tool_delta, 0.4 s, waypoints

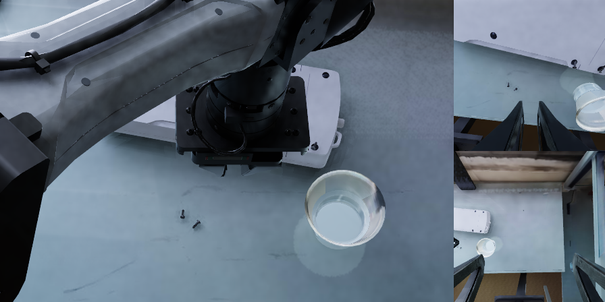R 292 411 263, 3 88 48, 100 0 -7, 98. L 22 640 278, -6 100 -6, 100 6 3, 19. Camera 719, 2 91 41, 100 -3 0

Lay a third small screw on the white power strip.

R500500500500500500501 L467449489495504488501
